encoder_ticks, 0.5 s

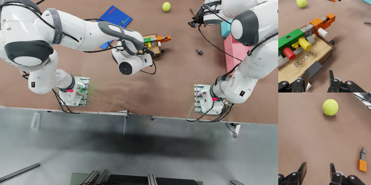R joints -120 -20 137 -135 103 156 -134, 562 -363 100, 46 39 -80, 81 -55 20, 47. L joints -89 10 16 -135 79 156 -117, 206 -30 141, 58 -34 -74, -50 -87 0, 40. Camera -246 9 1035, 22 1 -98, 6 -100 0
680,1823,3602,512,3226,3819,518,47,1031,2158,2231,512,2946,3825,717,40

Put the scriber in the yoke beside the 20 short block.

512,1664,3608,607,3387,3587,458,46,1031,2158,2231,512,2946,3825,717,40
